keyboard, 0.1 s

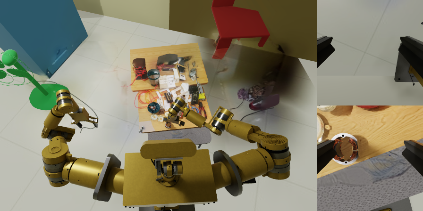R 89 1350 602, 7 97 23, 96 -1 -27, 91. L -486 1115 481, -1 100 -2, 100 1 4, 91. Camera 1404, -2 87 50, 100 2 0

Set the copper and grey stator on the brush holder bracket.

R> a11 r2 i2 q1
